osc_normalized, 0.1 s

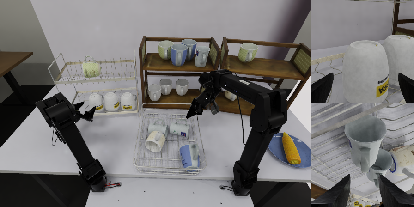R 274 -98 130, -10 56 -82, -90 29 31, 38. L 359 434 103, 90 -43 0, -43 -90 -2, 88. Camera -322 50 704, 76 2 -65, 2 -100 0

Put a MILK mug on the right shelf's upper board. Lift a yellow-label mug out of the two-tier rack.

[-0.002, 0.032, -0.038, -0.002, 0.002, -0.004, 0.13, 0.051, -0.026, -0.002, -0.011, 0.000, 0.000, -1.00]
